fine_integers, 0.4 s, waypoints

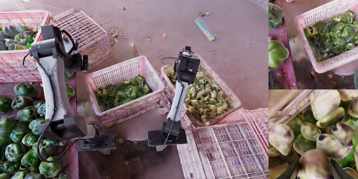R 508 -392 251, 18 -6 -98, -29 -96 1, 37. L 280 233 665, 47 -1 -88, -3 -100 -1, 98. Camera -180 -18 1202, 51 -1 -86, -6 -100 -2
50793,-39158,25083,30578,-4555,2973,3692,27985,23311,66495,-30455,438,-7693,9820

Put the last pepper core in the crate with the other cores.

50639,-39194,25045,30570,-4570,2871,5268,27980,23314,66507,-30454,436,-7699,9820
